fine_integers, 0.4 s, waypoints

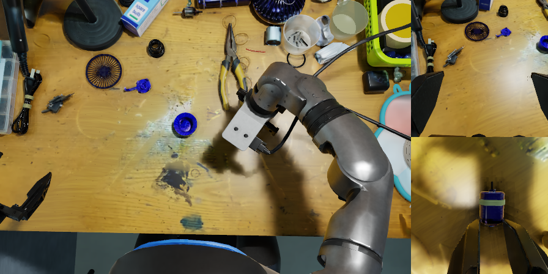R 263 -78 19, -28 19 -94, 56 83 0, 21. L 163 280 181, 77 -30 -57, -34 -94 4, 82. Camera 137 -1 714, 15 0 -99, 3 -100 0
26292,-7771,1944,-8240,-26803,-1450,2061,16341,27986,18054,25901,-4244,13466,8180

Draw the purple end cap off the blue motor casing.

27377,-8403,2038,-8297,-26801,-1404,1526,16342,27986,18059,25901,-4248,13469,8180
